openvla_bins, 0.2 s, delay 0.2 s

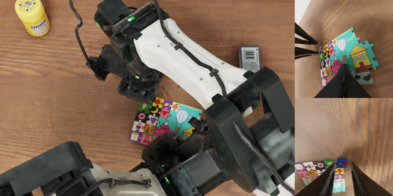R -4 -17 908, 3 34 94, 36 -88 31, 30. L 49 78 874, 3 -43 90, 70 65 28, 0. Camera 850, -5 -40 -92

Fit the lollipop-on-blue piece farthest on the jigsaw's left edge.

128 127 128 127 129 128 0 128 128 128 128 128 128 0
